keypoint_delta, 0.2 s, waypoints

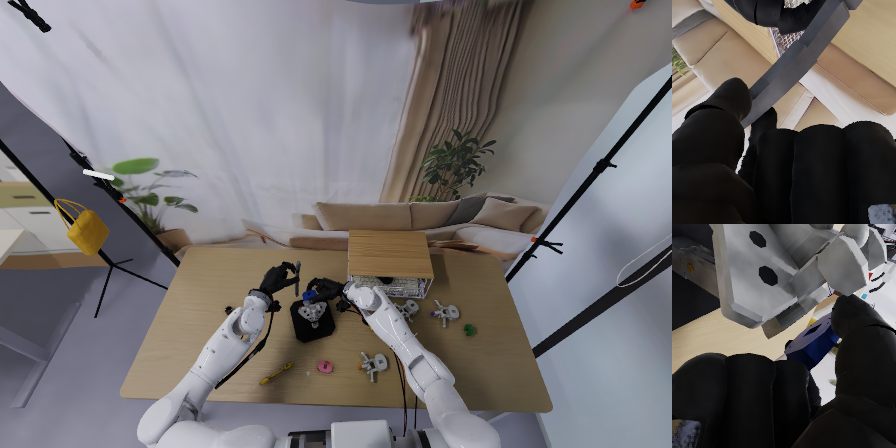R -82 1089 595, -92 15 -37, 28 -41 -87, 38, tips -5 -120 210, 7 -165 203, -20 -127 106, -7 -125 94, 13 -116 90. L -133 966 620, 94 16 29, -31 11 95, 14, tips -10 141 204, 5 157 195, -19 130 105, -5 128 94, 12 123 87. Camera 1270, 1 74 67, 100 -1 0

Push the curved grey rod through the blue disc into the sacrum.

R500500500503494488496505512t499500500i500499500 L509503509507480487498483514t500500500i500501500
